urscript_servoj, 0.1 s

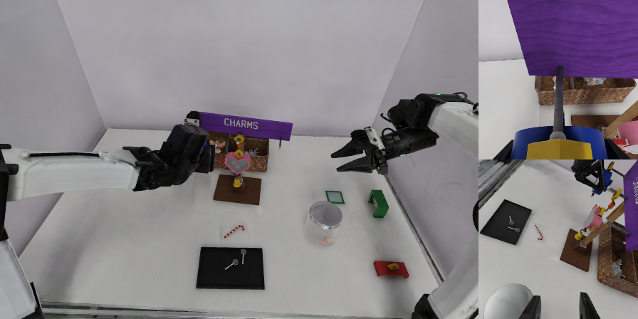R joints 0 99 90 -78 -60 -111, 320 -254 257, 2 87 -50, 92 18 35, 30. L joints -48 101 73 -5 -37 -22, 405 102 213, 89 -9 -44, -11 -99 -1, 68. Camera -163 -11 691, 75 0 -67, 2 -100 2
servoj([0.0013, 1.7270, 1.5716, -1.3691, -1.0454, -1.9324]) # right
rq_move(173) # right
servoj([-0.8399, 1.7707, 1.2755, -0.0887, -0.6475, -0.3787]) # left
rq_move(69) # left

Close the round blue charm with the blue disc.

rq_move(174) # right
servoj([-0.8455, 1.7508, 1.2616, -0.1068, -0.6235, -0.3769]) # left
rq_move(104) # left
